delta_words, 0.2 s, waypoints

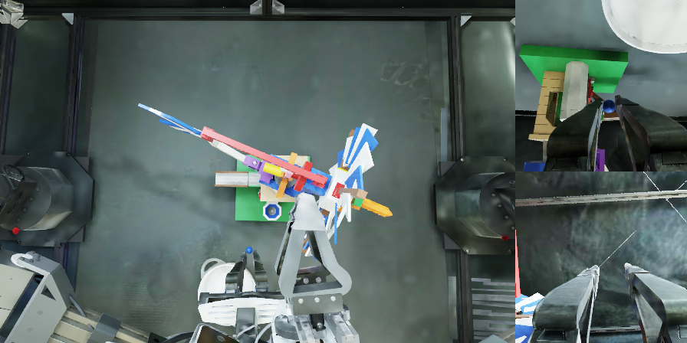R 37 279 -5, -12 -1 99, 3 -100 -1, 22. L -26 590 -103, 0 79 61, -100 6 -8, 11. Camera 694, -2 100 9, 100 2 0

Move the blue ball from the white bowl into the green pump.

L right 22 up 22 away 25 tipaway 11 cw 2 tipleft 1 close 11
